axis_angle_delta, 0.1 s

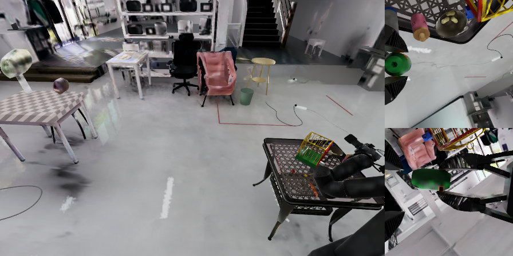R 323 -202 222, 93 12 33, -24 -49 84, 59. L 352 -131 251, 45 -77 -46, -13 -56 82, 36. Camera -163 1197 1055, 77 -23 -59, -29 -96 0

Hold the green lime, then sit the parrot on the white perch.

right position: 1.5 0.2 1.1; rotation: -0.65 -0.68 -0.33 4.2; gripper: 5.8
left position: 0.9 -0.6 0.4; rotation: -0.70 0.37 0.61 4.8; gripper: 0.0
